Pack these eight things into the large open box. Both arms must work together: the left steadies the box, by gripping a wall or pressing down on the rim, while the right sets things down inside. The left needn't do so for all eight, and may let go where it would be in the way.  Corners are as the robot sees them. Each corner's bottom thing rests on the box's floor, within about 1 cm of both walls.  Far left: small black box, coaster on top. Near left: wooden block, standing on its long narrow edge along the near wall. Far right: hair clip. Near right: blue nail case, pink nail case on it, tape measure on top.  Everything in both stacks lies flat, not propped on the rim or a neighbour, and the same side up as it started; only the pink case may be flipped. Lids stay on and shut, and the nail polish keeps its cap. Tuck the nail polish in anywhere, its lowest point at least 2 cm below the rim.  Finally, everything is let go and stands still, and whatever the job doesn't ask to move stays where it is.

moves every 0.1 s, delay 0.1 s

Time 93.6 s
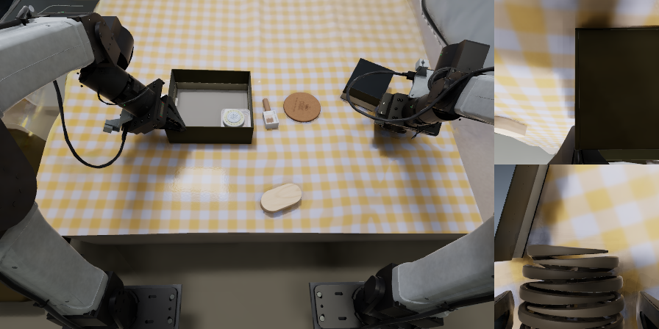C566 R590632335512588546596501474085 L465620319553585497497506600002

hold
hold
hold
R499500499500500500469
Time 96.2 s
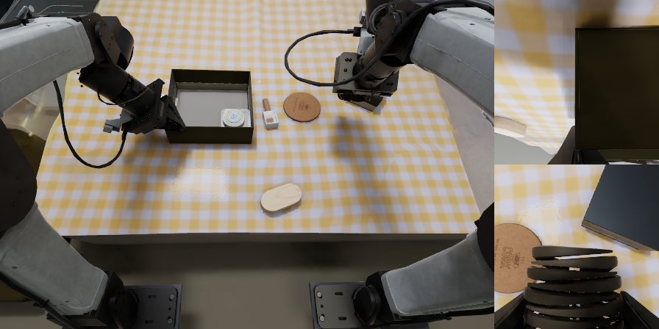C566 R554609340511590543599494486060 L465620319553585497497506600002

R474483509
R476484507501500497500
R474484507501500497500
R466482511501499496500
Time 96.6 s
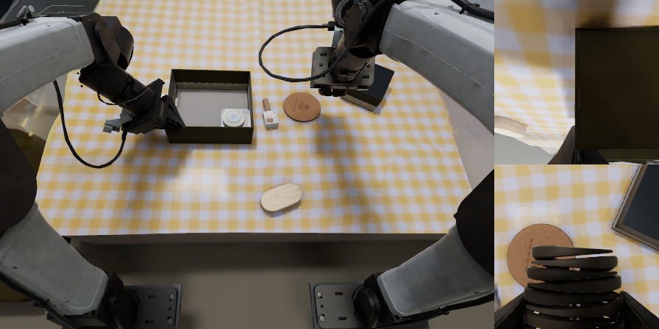C566 R543607343511590543599492490060 L465620319553585497497506600002

R473484508501499497500
R475484507
R475484506501501497500
R468483509501500496500
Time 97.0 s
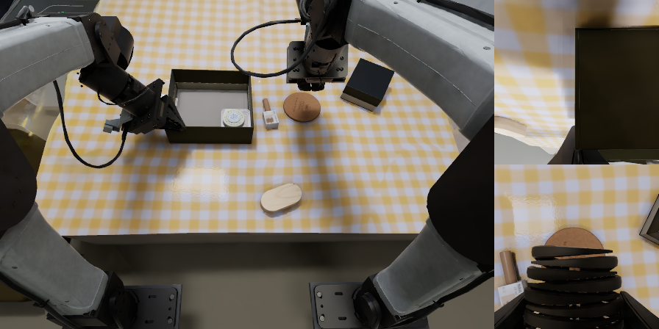C566 R531606345511590543599491493060 L465620319553585497497506600002

R474485506501499497500
R474487505500499497500
R475488505499499496500
R468487509500498495500
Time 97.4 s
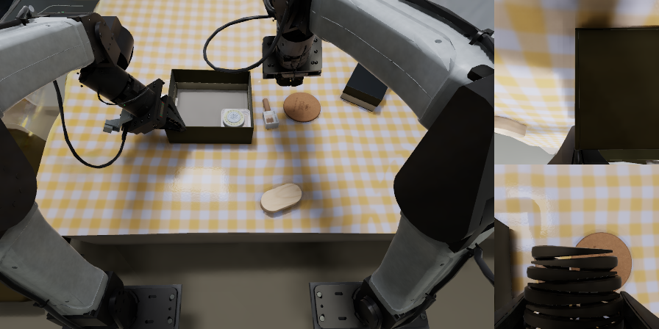C566 R520604347511590543599489497060 L465620319553585497497506600002

R475489504500498496500
R475493502500499496500
R476495504500500496500
R470495508500500496500
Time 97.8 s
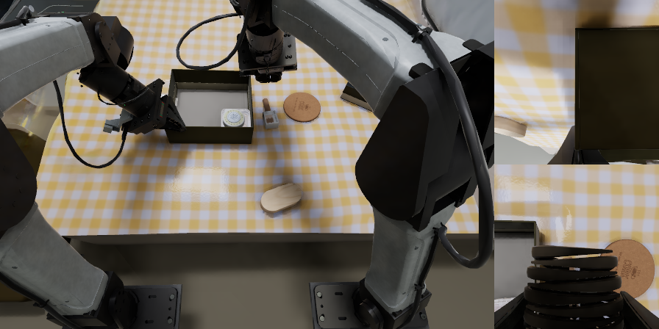C566 R508604349512590543599487501060 L465620319553585497497506600002

R476496504500500497500
R481497501500500497500
R487497501500501496500
R487496504501501496500
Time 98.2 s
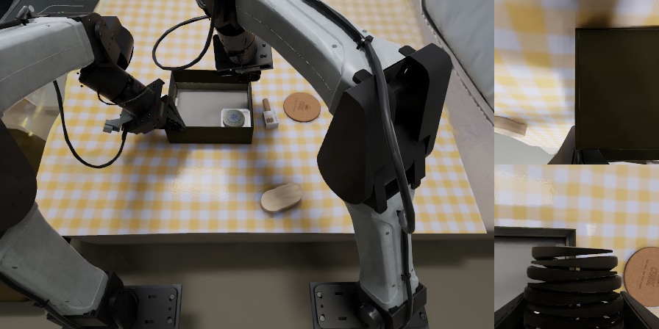C566 R498606351512590543599485504060 L465620319553585497497506600002

R487497503501500497500
R491498500500500497500
R495496501500501497500
R497494502501501497500
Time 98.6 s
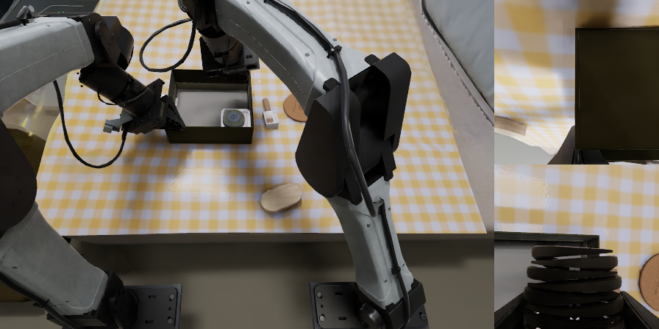C566 R492608352512590543599485505060 L465620319553585497497506600002

R497495502501501497500
R497495500500500497500
R497496501
R498496500500500497500
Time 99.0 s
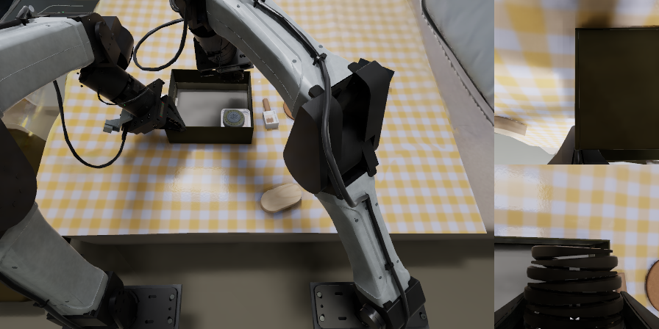C566 R489608353512589543599485506060 L465620319553585497497506600002

R502496498500501497500
R504494498500501497500
R505493498
R505493500
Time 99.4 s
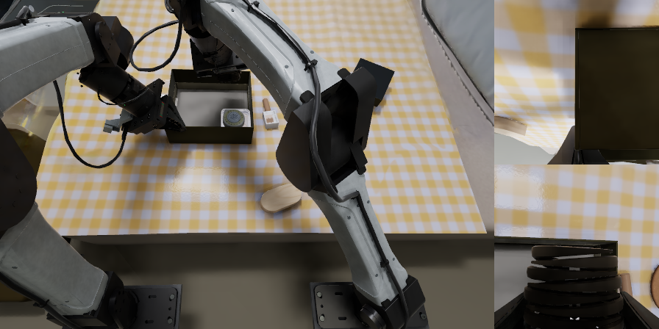C566 R488609353512590543599484506060 L465620319553585497497506600002

R505494499
R505494500
R504494500
R503496500
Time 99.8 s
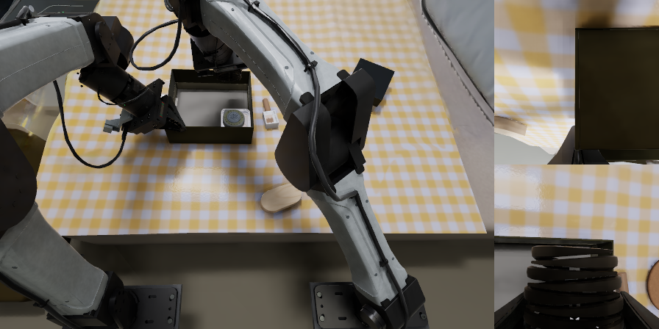C566 R489608353513589543598483505060 L465620319553585497497506600002

R502499500
hold
hold
hold
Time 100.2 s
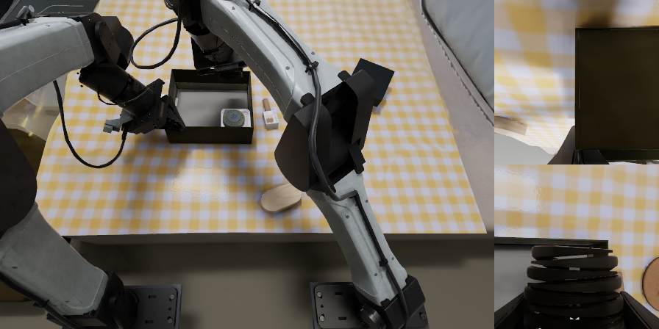C566 R490607353514589543598482505060 L465620319553585497497506600002

hold
R499511500
R498521500499500500500
R498530499
R495518504503500503500
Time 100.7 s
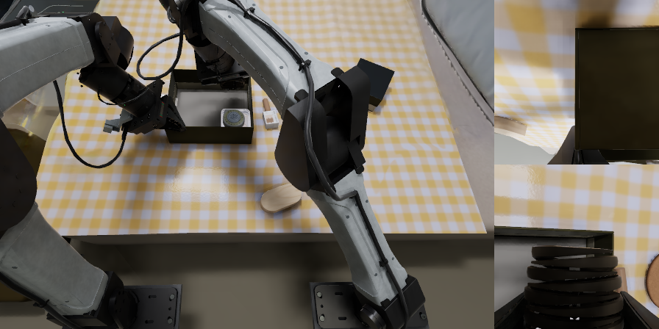C566 R491618351519591537597477506060 L465620319553585497497506600002

R493504507506500505500
R492493509508500507500
R492491509508500507500
R494491507507500506500
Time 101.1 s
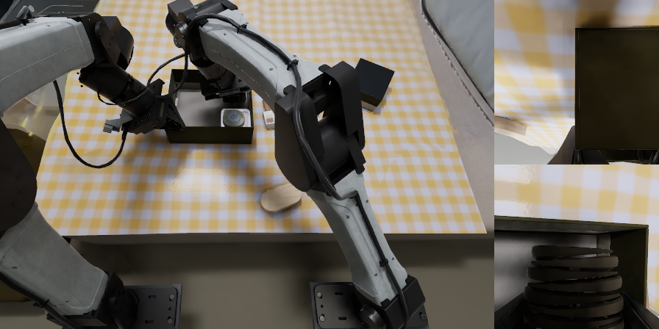C566 R491627351520591535597476506060 L465620319553585497497506600002

R494488507507500506500
R495483507507500506500
R495485506507500506500
R495488505506500506500
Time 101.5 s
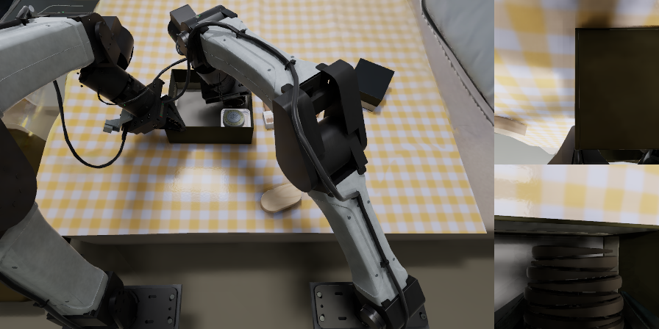C566 R491629351519591537597477506060 L465620319553585497497506600002

R495490505506500505500
R495493505505500505500
R495496505505500505500
R495495505504500505500
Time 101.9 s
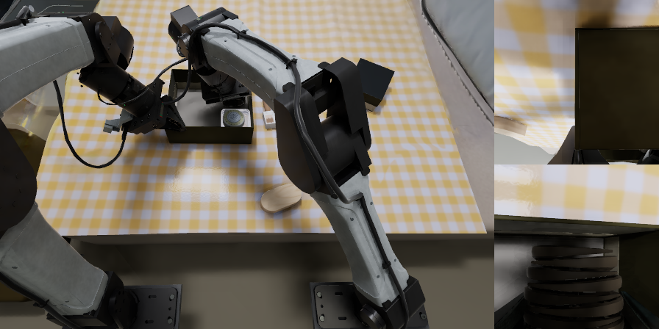C566 R491629351519591538597477506060 L465620319553585497497506600002

R495495505504500504500
R495495505504500504500
R496496503503500504500
R497496501502500503500
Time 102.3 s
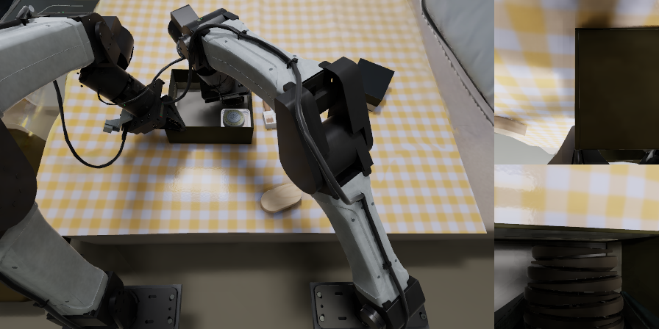C566 R490629352518590540598479505060 L465620319553585497497506600002

R498495501502500503500
R498495501502500503500
R498495501
R498495501
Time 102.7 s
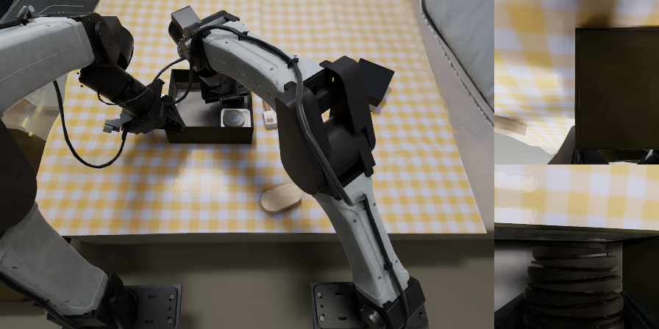C566 R490629352517590541598479505060 L465620319553585497497506600002

R498495501
R498495501
R498495501
R498495501
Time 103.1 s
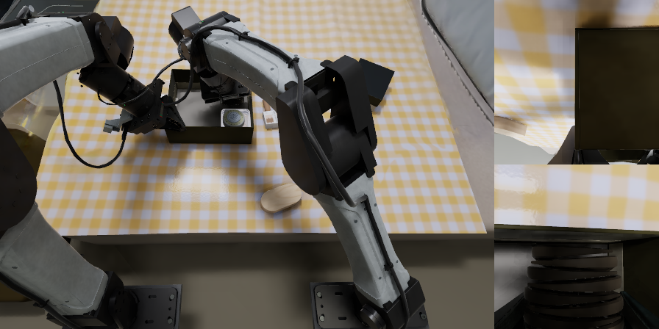C566 R490629352516590541598481505060 L465620319553585497497506600002

R500496500
R501496499
R501496499
R501496500
R501497500
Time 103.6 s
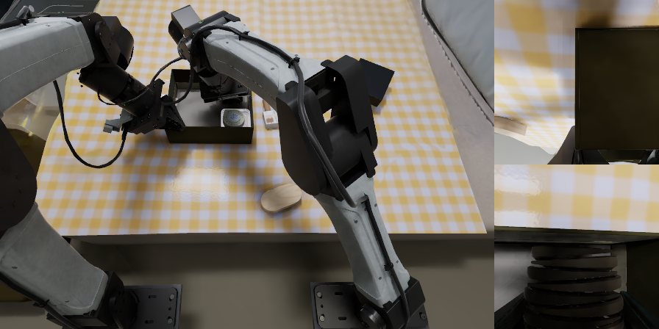C566 R489629352515590542598481505060 L465620319553585497497506600002

R501498500
hold
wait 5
R500498500500500500514
R500498500500500500512
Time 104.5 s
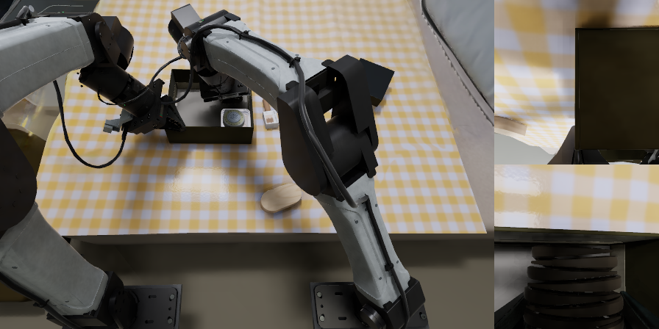C566 R489628352515590542598481505065 L465620319553585497497506600002

R500498501500500500506
hold
hold
hold
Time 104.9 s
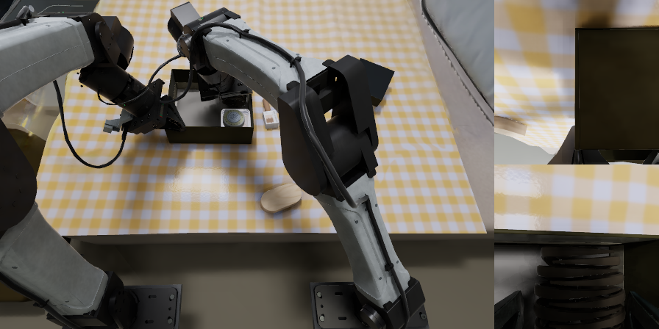C566 R489627353515590542598482505072 L465620319553585497497506600002

R501491499
R502480500501500500500
R502462501503500501500
R504449500504500502500
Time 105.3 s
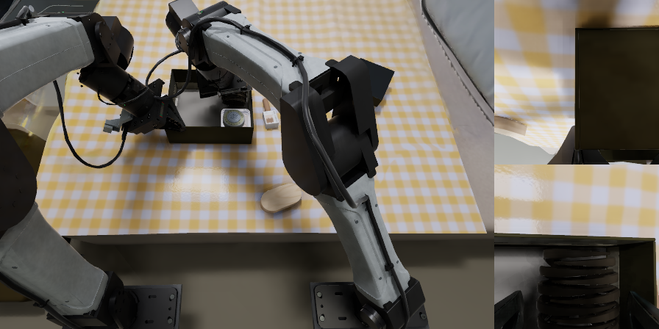C566 R489623353514589543598482505072 L465620319553585497497506600002

R514444500504501502505
R524445500504503502505
R538470500501505501524
R548494502499507501522
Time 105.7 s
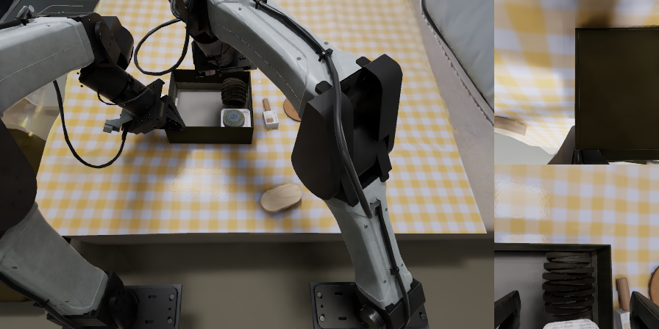C566 R493604353511587548599487501086 L465620319553585497497506600002

R551515502497508500512
R532520504498505500500
R526518507500504502500
R527515508502503503500
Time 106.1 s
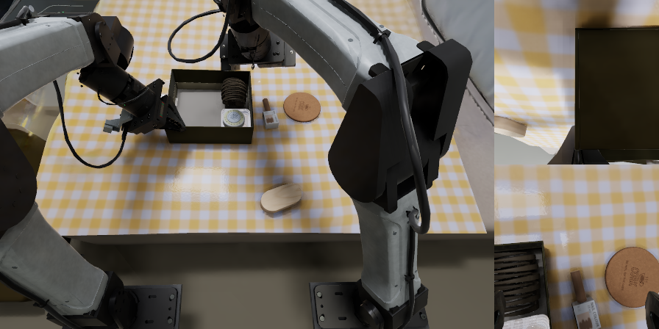C566 R508606353517588544599485492097 L465620319553585497497506600002

R535514506502504503500
R529508509503503503500
R530508511503504503500
R530511509503505504500
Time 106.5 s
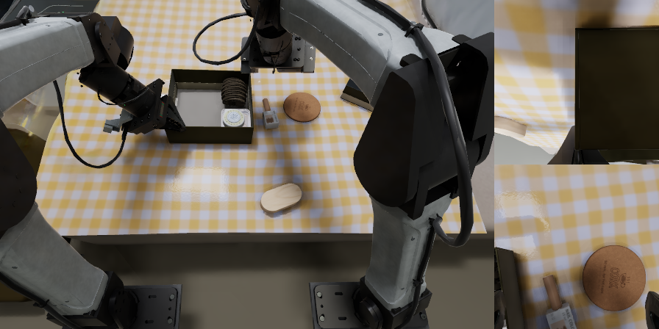C566 R519608354518588543598488485097 L465620319553585497497506600002

R537515506502506504500
R529512506502505503500
R529509508503505503500
R530509508503504503500
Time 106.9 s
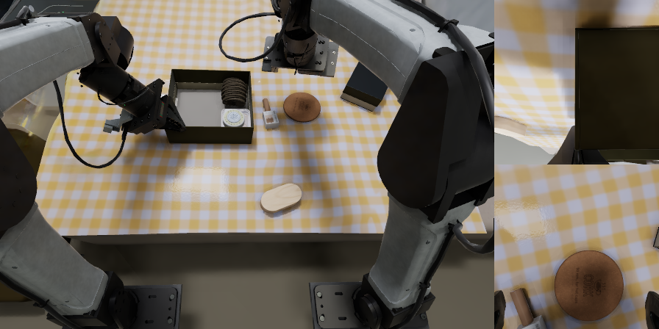C566 R530610354519589542597490477097 L465620319553585497497506600002

R537512506502505503500
R530511506501504502500
R531511506502504502500
R531512506502503502500
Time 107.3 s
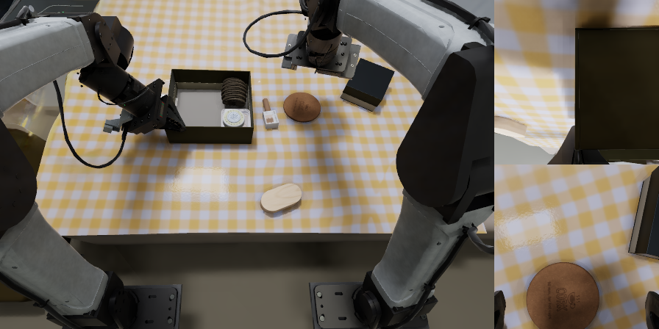C566 R542612355521589541595493469097 L465620319553585497497506600002

R538514504501504503500
R531511505502503502500
R531511505502504502500
R531511505502503502500
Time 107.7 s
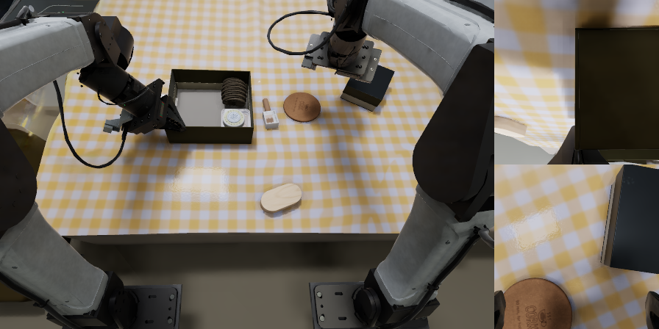C566 R553614356522589540592495461097 L465620319553585497497506600002

R535512506502504503500
R530511504501503502500
R528512504501503502500
R521513504501501501500
